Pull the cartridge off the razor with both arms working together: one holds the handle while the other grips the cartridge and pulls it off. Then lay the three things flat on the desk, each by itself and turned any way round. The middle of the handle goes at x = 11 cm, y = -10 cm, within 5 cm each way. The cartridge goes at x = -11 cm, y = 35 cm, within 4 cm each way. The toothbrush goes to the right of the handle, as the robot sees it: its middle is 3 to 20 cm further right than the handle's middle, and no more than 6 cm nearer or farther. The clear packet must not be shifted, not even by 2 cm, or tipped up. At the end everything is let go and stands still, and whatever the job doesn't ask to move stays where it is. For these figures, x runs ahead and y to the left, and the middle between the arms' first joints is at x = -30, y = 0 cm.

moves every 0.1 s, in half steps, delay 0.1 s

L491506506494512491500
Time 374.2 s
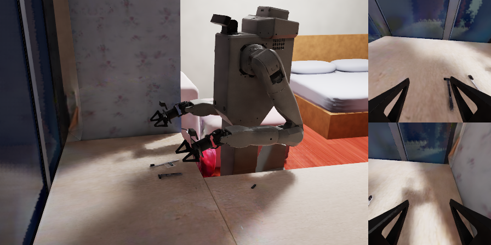C520 R452683751412533467465499594089e603676802 L495682632412532465463500593089e642677692

L482512513489524482500
L476512512486532476491
L475508508484532476491
L475510508484532476491
L476510512484532476500
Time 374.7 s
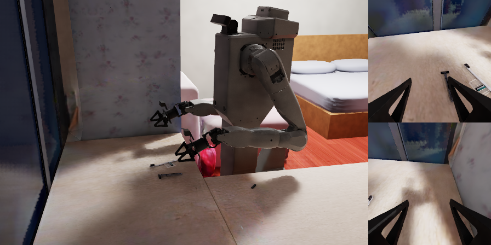C520 R452683751412533467465499594089e603676802 L491686637413546483488513598079e641677674

L475512508484532476493
L475510506484532476495
L474510504484532476493
L474506502482530479500
L476508502482530479493
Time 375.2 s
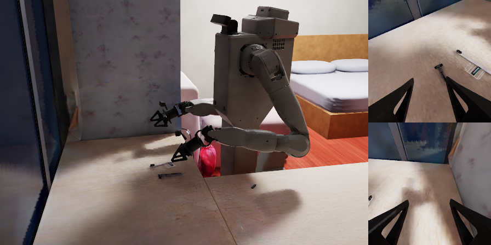C520 R452683751412533467465499594089e603676802 L486690641422563500519523596068e635674648

L476508502484530478495
L474508502484530476493
L473506498482530477500
L471504499482532479493
L471504495482532479495
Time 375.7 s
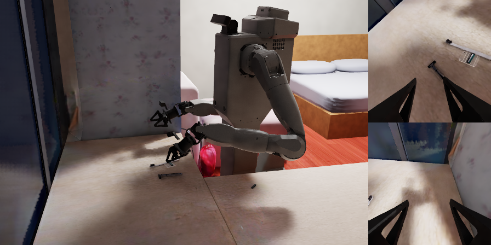C520 R452683751412533467465499594089e603676802 L482695646439578512549525584057e622666624

L470504493482530477493
L469504497484532474500e408452424
L467506499482536475493e399450432
L465506500481538473495e392448437
L464508500479540471493e383446442
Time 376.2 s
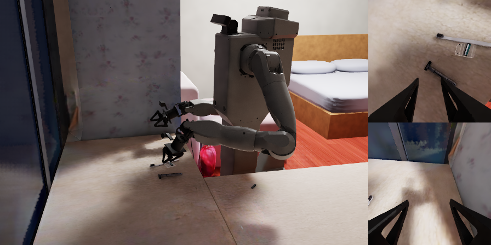C520 R452683751412533467465499594089e603676802 L478698649456588516569522569045e606658610

L462508500478542467500e376446450
L462510500478546465493e369446459
L460510501476548463495e363448468
L459510499475550462493e358450477
L459510499473552460500e356452485
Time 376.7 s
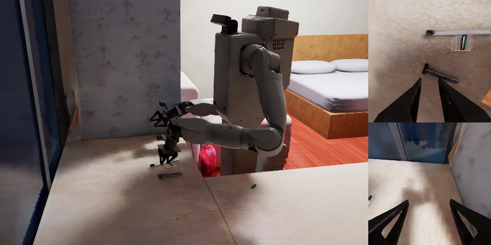C520 R452683751412533467465499594089e603676802 L475702651478596515587513548034e588651605

L458514503475552462494e358458497
L458518505476550463500e363462507
L462522500479538473500e394474511
L467522497485524484500e427486512
L473516498493510495500e461496511
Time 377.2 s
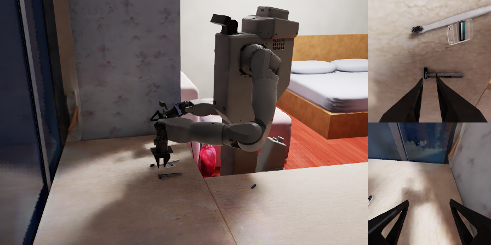C520 R452683751412533467465499594089e603676802 L470708652498600507597500525029e573648605

L488512502
L500518500
L500520500
L499520504
L499518504
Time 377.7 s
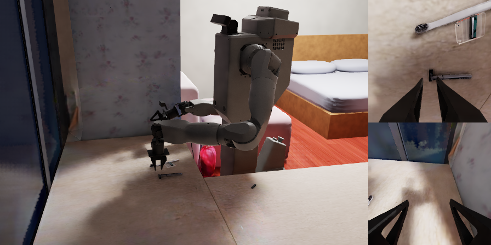C520 R452683751412533467465499594089e603676802 L468711651498600507597500525029e569648606

L501512504
L501506504
L500504502
hold
hold
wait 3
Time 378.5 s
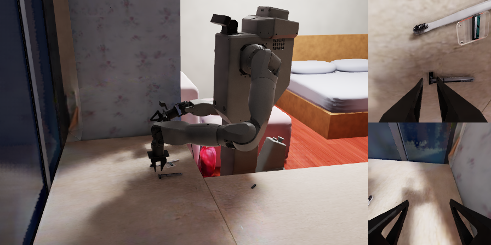C520 R452683751412533467465499594089e603676802 L468712652498600507597500525029e569649607

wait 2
L504510501
L507518503
L509522503
L509516503
L502512502
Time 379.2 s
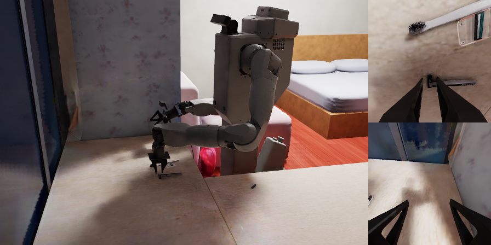C520 R452683751412533467465499594089e603676802 L470715652498600507597500525029e570650608

L500512500
L500516500
L502516502
L502510502
hold
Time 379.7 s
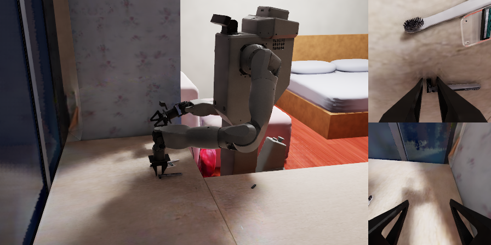C520 R452683751412533467465499594089e603676802 L470718652498600507597500525029e571651608

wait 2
L498500498
L497500496
L497500494
L495500493
L495500495500502500471
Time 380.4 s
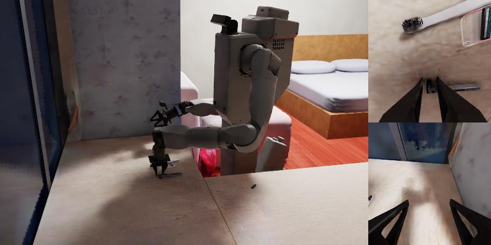C520 R452683751412533467465499594089e603676802 L470718652499600508597500524029e571651609

L495500495500502500471
L499500496498500500484
L499500496498498500490
L501500496500500500490
L502500498500500500490
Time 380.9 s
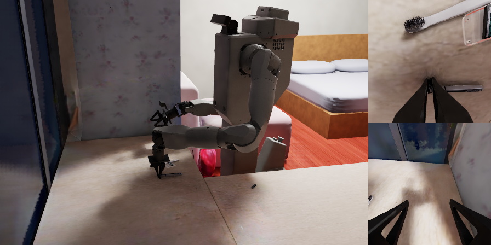C520 R452683751412533467465499594089e603677802 L469718652498600507597500523010e570650608

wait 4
R502504486506496497492 L494474511
R501506471510492496492 L488446522
R500504465510490496495 L482436523
R498502466512490496492 L464436530503492506490
R500506465513490496492 L457446544507484507490
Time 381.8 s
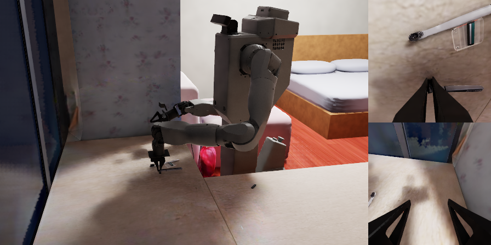C520 R453684746414538465460494592078e600677803 L467710655498600508597500525010e567649609

R501504467510490496495 L466462550507486505490
R499504472510492496492 L465474559509484507490
R499506470512492496492 L460480563513478506490
R500506465512490496495 L458480564513476508490
R499504468512490498493 L461486567513476506490
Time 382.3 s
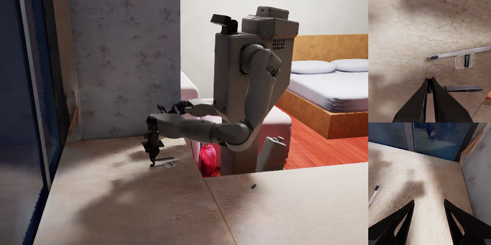C520 R453686736419545462452487587063e593679805 L456702669490598515590503544010e561655618

R499506468514490498493 L463488569513476506490e491568593
R501506467512490496495 L463488567513478504490e500592632
R499504468512490496492 L462492579515474506490e505608676
R499504468512490496492 L467500597519470503490e504604704
R499504468512492496495 L467498597519470505490e503590712
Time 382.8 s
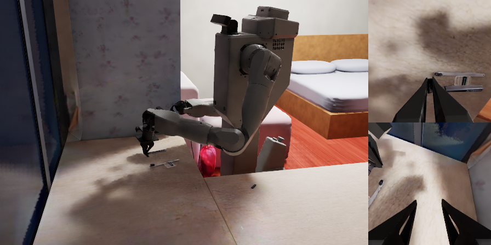C520 R454688728425553461445481581049e585681806 L448699679482596519582504558010e559667639

R499504470510492496492 L460494600517474503490e490570708
R499504470510492496492 L455494607515476504490e481550700
R499506472512490496495 L456494613512482502490e472532687
R497502480508494499500 L463494597512486500490e475520654
R496500487506496499493e486504490 L471496592510492498490e477510628
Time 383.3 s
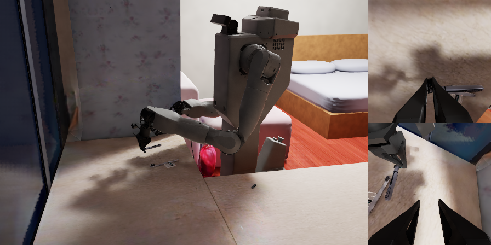C520 R455689721429558460439477576040e579682806 L442698691478595522575503566010e557674662

R498504486506496499493e491504485 L475498581506496499490e478502599
R501506484506496497495 L481496566e483498568
R501504484 L487496543
R498498488502496500500 L489498522
R499500492 L492500513
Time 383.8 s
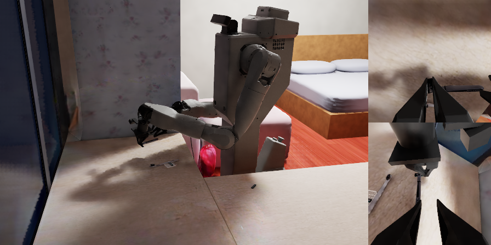C520 R454690719430560460437475573033e576683805 L438698705478594524574500568010e553675679

R501502494504498499500 L490498512e495498529
R501504494 L490494516e495498533
R499500492504498499500e501504484 L492492524
R499500494e503504481 L496498523
R501502494 L498502512
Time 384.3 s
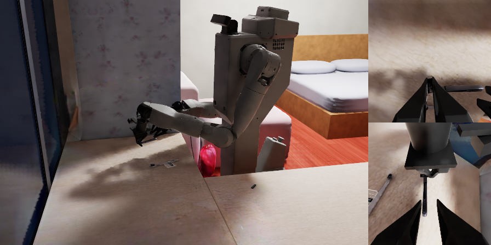C520 R455690717432561460435473571033e575683804 L436697707477595523573501568010e552674683

L497500507
hold
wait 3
R491514495
R485524492
R487522494
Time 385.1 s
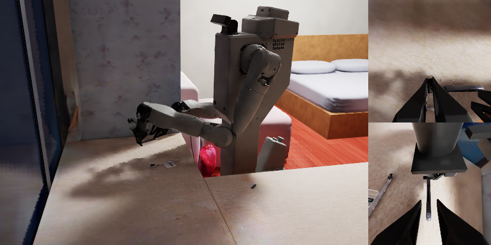C520 R454693717432562461435473571033e575684802 L436698708478595524573500568010e552674684

R491516493
R491516493
R491514493e506504475
R493512495e510504472
R495508495
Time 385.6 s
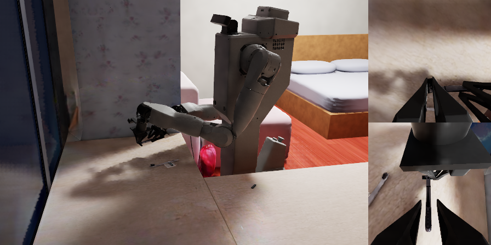C520 R451696716431561462436472571033e574684800 L436698708478595524573500568010e552674684

R495512495
R493514497
R494514499
R494504499e507502483
Re508502485
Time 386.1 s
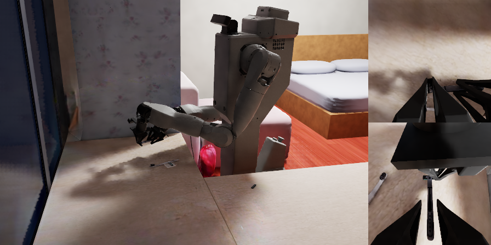C520 R450699715432562461435473571033e575685797 L436698708478595523573500568010e552674684

hold
R504500497
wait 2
R505500495
R507498491
R507498493500498498468
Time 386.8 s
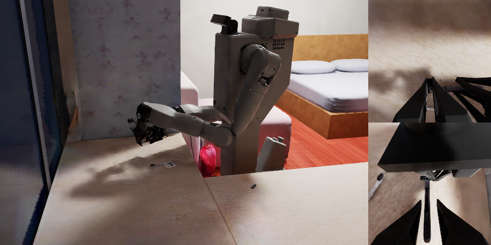C520 R450699714432562461435473571033e576685795 L436698708478595523573500568010e552674684

R504500497500500498468
R500500502500500500481e507500493
R500502502500500500490
R504502497500500500490
R502502500500500500490
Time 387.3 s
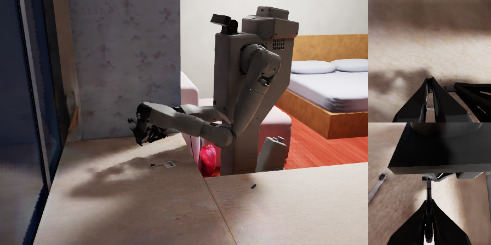C520 R450699714431562461435473571011e576685795 L436698708478595523574501568010e552674684

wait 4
R502500500508500511490 L500502500
R502500500516498522490 L500504500
R504502497521496529490 L500506500499500496490
R502502498521496529490e516496510 L498508500
R502500498521496529490e519496503 L498510500e494496513
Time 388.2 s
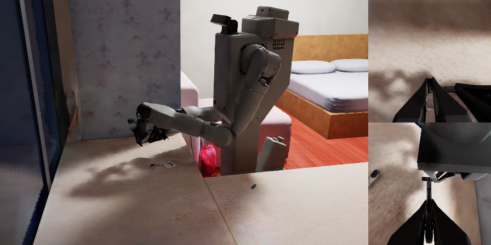C520 R450699714422554467440454566011e578684796 L436699708480595524574499567010e552674685

R502500498518498525491 L496508503499500496490e494496515
R503498495516498522491 L496512503
R503496493513498520491 L496516501499500496490
R504492487511496516491 L494514501501502496490
R505492483506496513491e516500485 L490512502
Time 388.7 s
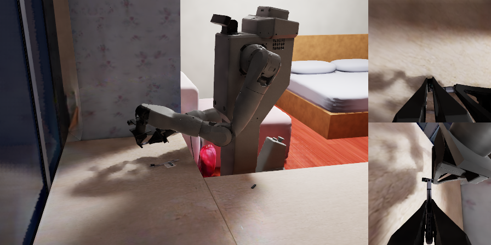C520 R450701716414545476450435558011e581684798 L436701710483595526574495567010e550673687

R507490483502496510491e520500476 L488508502
R511490478 L488506502500500500490
R509492480 L492506499
R505490483 L491500495
R506490485 L493498495
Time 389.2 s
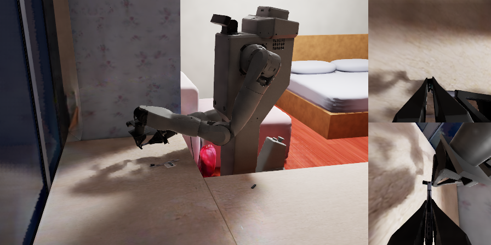C520 R451701715412542476453432556011e583684796 L435703711485595527574493567010e549673687

R504492487 L493496497
R504492487 L493496497
R506492487 L493496495
R504494489 L493498497
R504494489 L495498497
R503496491 L495498497
R494504511 L505498503
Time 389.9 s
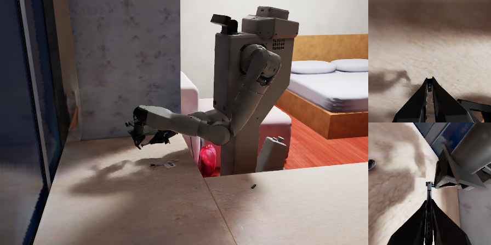C520 R453699710413541471450433556011e583684796 L433703710483595525574496567010e549672687

R490506516 L505502503
R493502509 L504502501
R497502507
hold
hold
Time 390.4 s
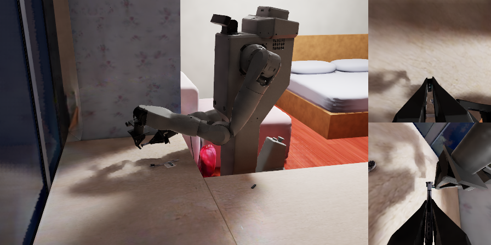C520 R452699711413541473451433556011e584683796 L434702710484595525574495567010e548672687

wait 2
R516500510 L485496484
R531500517 L470492468
R537508518495498493491 L494488452
R534512511488498488491 L526480447
R528510508484498487491e543490489 L551488441
R527510504481498485491e544490485 L563506439
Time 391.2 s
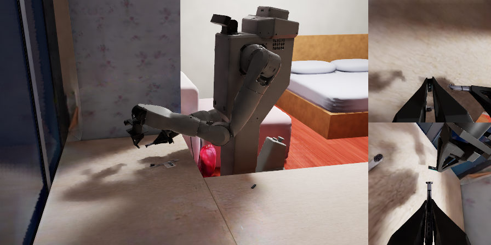C520 R458702716415544471447439559011e590681798 L435698701483595527574495567010e550673682

R527510502477498484491 L568510444496502499490
R528514499477496482491 L566504448
R520510499486496490491 L541502467
R515506504488498490491 L544504472498504498490
R520508501482496487491 L556506470496508499490
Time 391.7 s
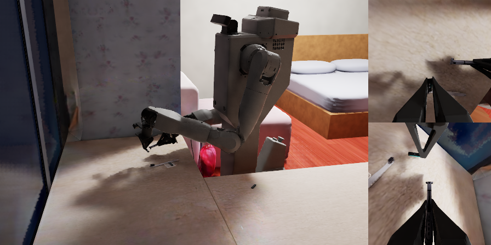C520 R464705716423550460439458567011e597679797 L450699692484595525577496564010e562678669

R523510502477498484491 L570502460496510499490
R519510503488500490491 L548510460494504499490
R520510499488498488491 L548510462494504499490
R520508501482496487491 L558504472496508499490
R525510502477496484491 L575504473498512498490
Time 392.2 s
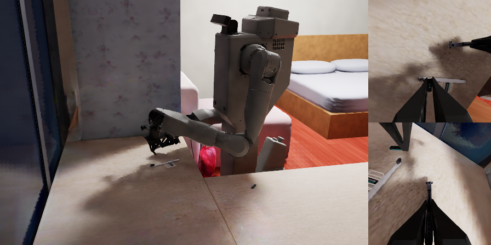C520 R468707717429552452433474570011e601678797 L461699686486596524581497559010e571678656

R515506504486498490491e508496513 L549508464496504499490
R518510499486498488491e506496513 L547510464494504499490
R520510499482496487491 L559506476496508499490
R523512502479496485491 L572502472496512499490
R515510506488498490491 L550508471496506499490
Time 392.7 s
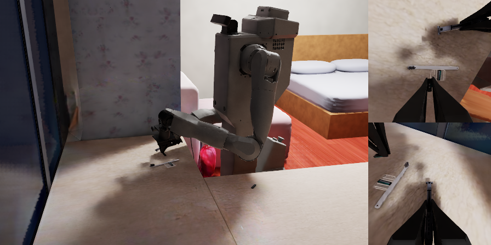C520 R471709718436551443431493572011e603677798 L475699680488597523584498554010e582678645

R512512500493500493491 L550510471496506499490
R510512498495500495491 L559504476496508501490
R512516496493498495491e500498512 L574504471496510499490
R506508499e496500515 L553510475495506497490e546486458
R502512500 L549508476496506499490e543480454
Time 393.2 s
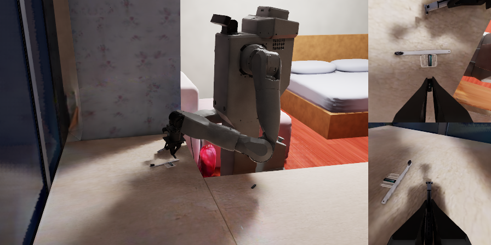C520 R474712718439551440430500571011e604676799 L489701674491597521587498549010e595676637

R500514500 L554502471496508501490
R502516498 L569500462494510501490
R502510498 L553510475495506497490
R502508498 L554510481497506496490e546474458
R499510496 L557504478498508498490e552466449
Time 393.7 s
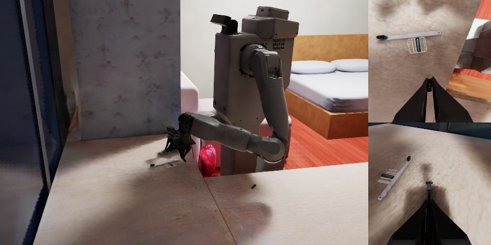C520 R474715718439552440429500571011e604676800 L500701669492598519590499544010e607671628

R500516498 L573502462494510499490
R502510498 L552508469494506499490
R502504498 L553508479496508499490
Re495500509 L560504480498510498490e554458459
Re495500509 L576504469496510499490e568444446
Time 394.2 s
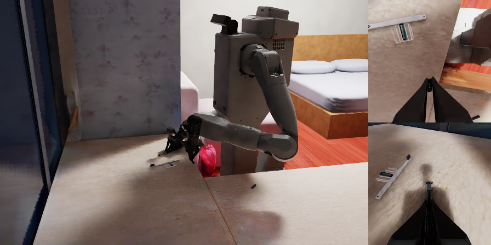C520 R474717719439551440430500571011e604676800 L513700663493598518593501537010e618664620

L554506469495506497490
L552508473495506497490
L557504478496510499490
L576504471496512499490e568436460
L558508480497508496490e545448464
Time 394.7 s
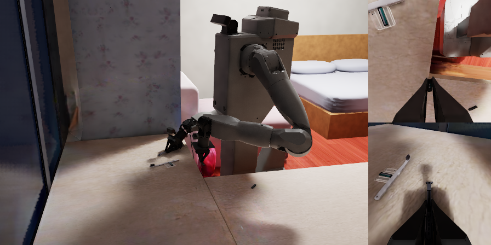C520 R474717719439551440430500571011e604677801 L527701656494599514595501530010e631654612

L555506477495506497490
L554502473496508501490
L578506471495512497490
L562510484497508494490
L560508484497508496490
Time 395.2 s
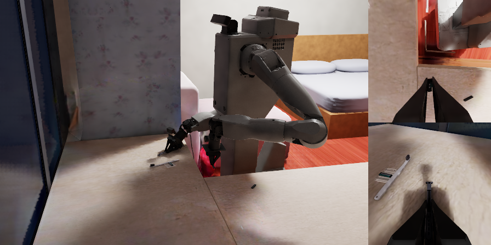C520 R474717719439551440430500571011e604677801 L540702649497599511597500524010e643641606

L561504478498508498490
L582506468495512497490
L568510481497510494490e543432481
L574508480497510496490e548422482
L579508475497512496490
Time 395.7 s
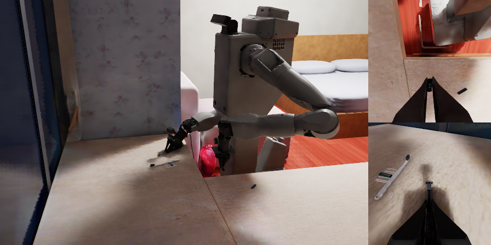C520 R474717719439551440430500571011e604677801 L551702644496600509598502519010e652628603

L590508471497512496490e564410495
L578508479497510496490e555434503
L585524478497512496490e566446521
L589536475497512496490e575460538
L585542478497512496490e577478550
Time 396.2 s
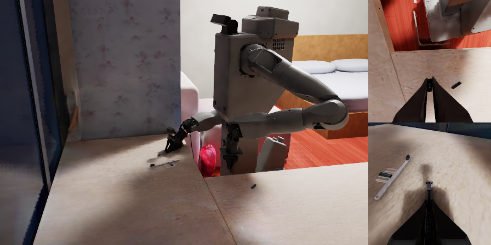C520 R474717719439551440430500571011e604677801 L559703640498600508599501513010e660621604

L568552485499508496490e564502554
L550556494e547520549
L527548502
L500526502
L487514494
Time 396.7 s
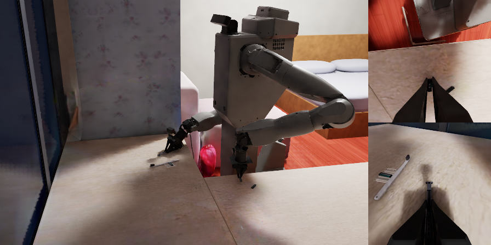C520 R474717719439551440430500571011e604677801 L569713639500600508599499510010e668622611

L493510497e505522519
L498512498e510524525
L498514502
L498516500
L498516498
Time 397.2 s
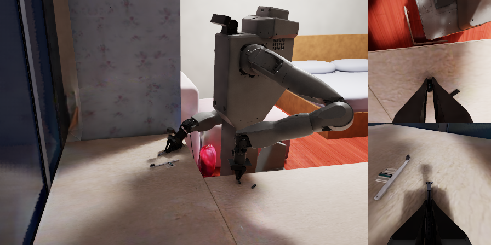C520 R474717719439551440430500571011e604677801 L568716638500600508599499510010e669626614

L495510497
L496506499e504512512
L496502501e504512512
hold
hold
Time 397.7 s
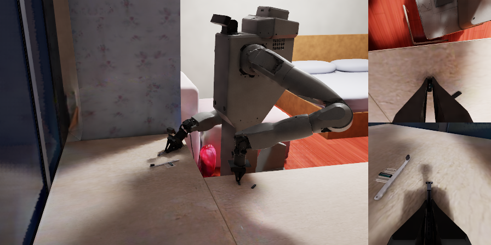C520 R474717719439551440430500571011e603677801 L568718638500600507600500510010e669627615

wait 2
R500500500500500500521 L500502500500500500520
R500500500500500500521 L500502500500500500520
R500500500500500500518 L500502500500500500518
R504500497
hold
